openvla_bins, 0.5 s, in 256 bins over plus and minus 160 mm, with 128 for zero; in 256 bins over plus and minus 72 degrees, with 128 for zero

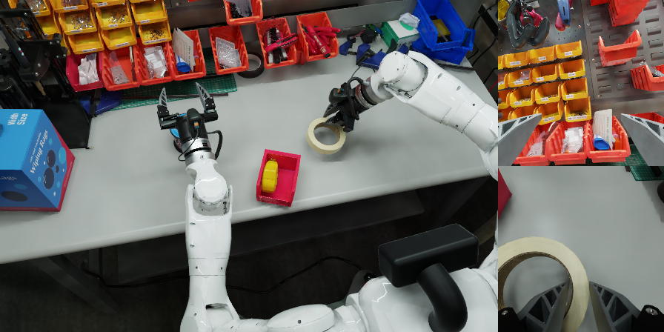R 234 -137 1246, -51 31 80, 3 -93 38, 21. L -177 -198 1095, -27 -92 30, 94 -18 28, 81. Camera 1072, -1 -52 -85

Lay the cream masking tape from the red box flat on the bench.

138 132 164 117 140 134 0 128 128 128 128 128 128 255
